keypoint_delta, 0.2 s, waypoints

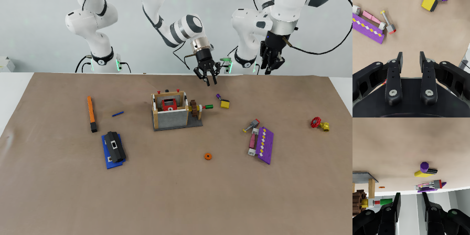R 196 782 805, 29 51 -81, 95 -7 30, 35. L 372 595 695, 5 100 -5, -21 6 98, 33. Camera 853, 2 80 60, 100 -3 0

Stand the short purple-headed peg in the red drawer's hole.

R524534504508496499498502502 L519504495485497504496502516
